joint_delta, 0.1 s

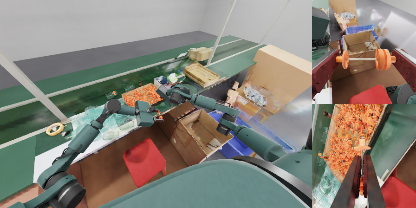R joints 154 -72 25 71 32 -62 -78, 725 -306 177, 61 8 -79, -60 -60 -53, 2. L joints -129 -123 130 -58 -48 61 55, 506 -197 259, -11 -88 -47, -99 13 -1, 63. Base. Head -21 47. Camera 158 -23 769, 63 -27 -73, -36 -93 3

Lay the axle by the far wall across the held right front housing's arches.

R500500500500500500500498 L497506502505507507507493 B500500500
